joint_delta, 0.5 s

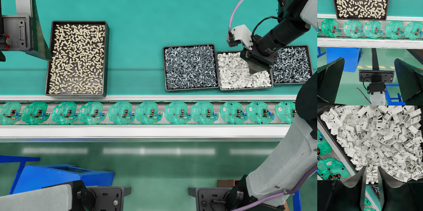R joints -16 120 103 -68 -14 -87, 410 -313 86, 13 22 -97, 95 -31 6, 19. L joints 12 86 111 -88 4 10, 273 260 312, 46 2 -89, 2 -100 -1, 87. Camera 54 0 555, 41 1 -91, 1 -100 -1

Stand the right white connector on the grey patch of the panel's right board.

R493516489506498503499
